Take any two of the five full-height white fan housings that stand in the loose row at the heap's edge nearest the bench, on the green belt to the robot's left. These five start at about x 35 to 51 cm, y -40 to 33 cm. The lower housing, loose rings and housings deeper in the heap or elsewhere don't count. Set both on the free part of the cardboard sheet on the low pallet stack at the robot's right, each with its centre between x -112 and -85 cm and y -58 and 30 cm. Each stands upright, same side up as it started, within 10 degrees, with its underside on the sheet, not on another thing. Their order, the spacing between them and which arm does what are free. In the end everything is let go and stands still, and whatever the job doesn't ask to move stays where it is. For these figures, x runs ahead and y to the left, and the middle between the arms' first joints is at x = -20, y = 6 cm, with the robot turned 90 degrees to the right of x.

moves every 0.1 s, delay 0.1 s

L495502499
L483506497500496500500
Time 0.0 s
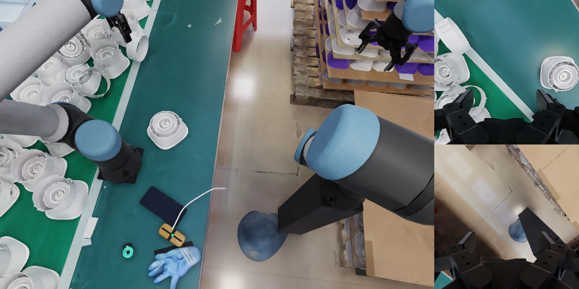C565 R620655391498600498565500424085 L424652418502600501565500424085

L464513492500492500500
L446521486500488500500
L432528477499485501500
L424533467499482501500
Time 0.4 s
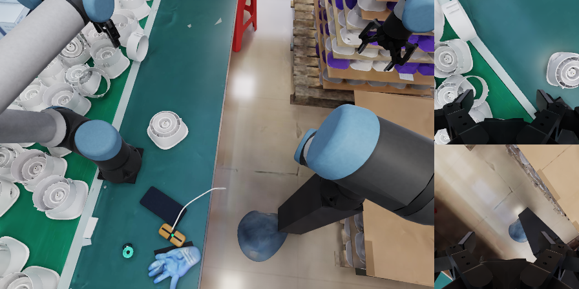C565 R620655391498600498565500424085 L411657416502600502572500431085

L420537456499480501500
L422540445500479500500
L429543437499478500500
L438544431499478500500
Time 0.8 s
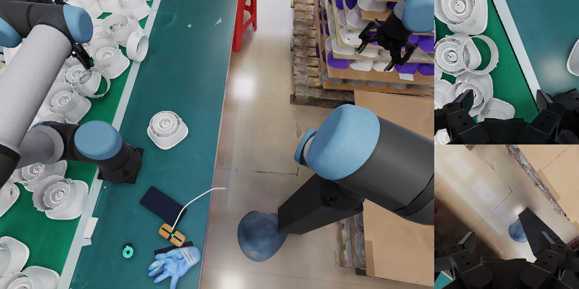C565 R620655391498600498565500424085 L383669400501600502587500450085

L449543429499479500500
L461540430499481500500
L472537436499483500500
L482532445499485500500
